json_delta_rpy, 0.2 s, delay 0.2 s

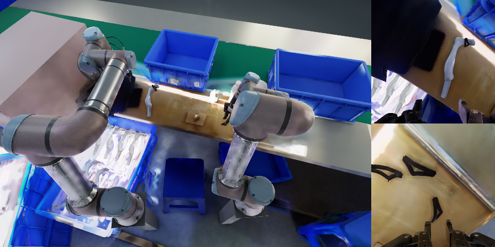R 472 -270 53, -21 33 -92, -92 -39 7, 24. L 615 313 276, 4 -17 -98, 25 -95 17, 56. Camera -180 22 1066, 53 -3 -85, -7 -100 -1

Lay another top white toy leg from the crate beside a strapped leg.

{"right": {"position": {"x": -1.2, "y": 4.1, "z": 1.5}, "rotation": {"roll": -7.0, "pitch": -2.3, "yaw": -0.7}}}
